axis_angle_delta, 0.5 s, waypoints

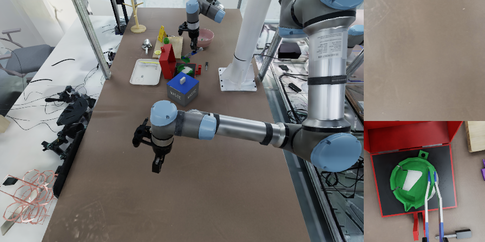R 324 -100 187, -10 -1 -100, -22 -98 3, 22. L 475 804 275, 11 5 -99, -21 -97 -7, 87. Camera 377 1125 1005, 2 -58 -81, -100 -3 0

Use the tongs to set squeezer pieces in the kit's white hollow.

right position: -2.5 -2.1 -5.1; rotation: 0.24 0.00 -0.97 2.0; gripper: 0.0
left gripper: 8.7
